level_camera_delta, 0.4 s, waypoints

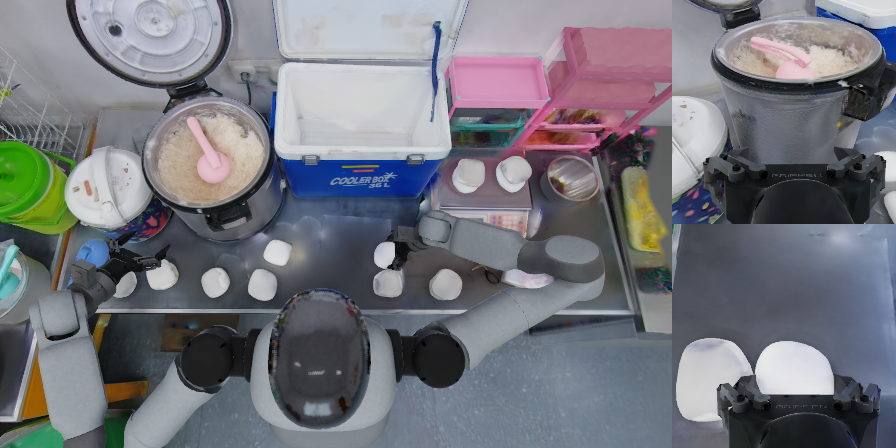R 188 1292 343, -35 94 0, 1 0 100, 88. L -483 1023 318, 29 57 76, 93 2 -37, 102. Camera 1308, 1 94 33, 100 -1 0

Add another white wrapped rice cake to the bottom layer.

R501499502501500500514
